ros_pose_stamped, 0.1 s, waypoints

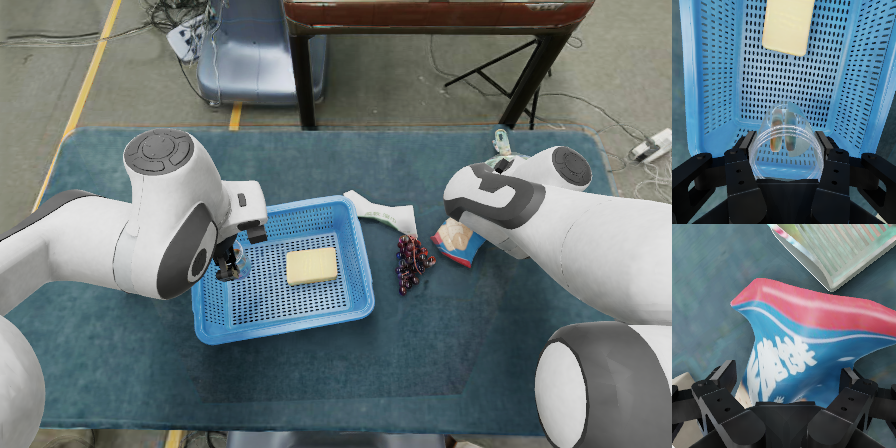R 617 -299 30, 15 18 -97, -48 -85 -23, 85. L 464 185 188, 0 4 -100, -95 -31 -1, 49. Camera 234 -24 853, 41 3 -91, 4 -100 -1
right_pose: {position: {x: 0.6167, y: -0.2988, z: 0.0305}, orientation: {x: -0.960, y: 0.256, z: -0.051, w: 0.105}}
right_gripper: {position: 0.0848}
left_pose: {position: {x: 0.4639, y: 0.1847, z: 0.1884}, orientation: {x: -0.811, y: 0.585, z: 0.011, w: 0.017}}
left_gripper: {position: 0.0493}

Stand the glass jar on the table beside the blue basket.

right_pose: {position: {x: 0.6174, y: -0.3007, z: 0.0282}, orientation: {x: -0.960, y: 0.258, z: -0.045, w: 0.099}}
right_gripper: {position: 0.0849}
left_pose: {position: {x: 0.4609, y: 0.1851, z: 0.2071}, orientation: {x: -0.805, y: 0.593, z: 0.002, w: 0.000}}
left_gripper: {position: 0.0094}
